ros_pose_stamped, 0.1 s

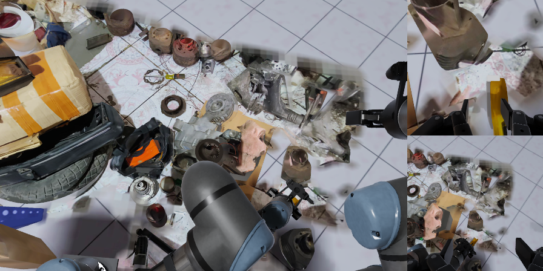R 373 -362 666, 44 -2 -90, 1 -100 3, 87. L 354 -318 64, 40 -31 -86, -64 -77 -2, 48. Camera 11 -25 1280, 43 3 -90, 8 -100 1
right_pose: {position: {x: 0.3725, y: -0.3615, z: 0.6660}, orientation: {x: 0.974, y: 0.009, z: 0.227, w: 0.014}}
right_gripper: {position: 0.0870}
left_pose: {position: {x: 0.3542, y: -0.3175, z: 0.0640}, orientation: {x: 0.906, y: -0.332, z: 0.250, w: 0.081}}
left_gripper: {position: 0.0484}

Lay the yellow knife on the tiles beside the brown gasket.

right_gripper: {position: 0.0871}
left_pose: {position: {x: 0.3527, y: -0.3172, z: 0.0546}, orientation: {x: 0.908, y: -0.328, z: 0.246, w: 0.086}}
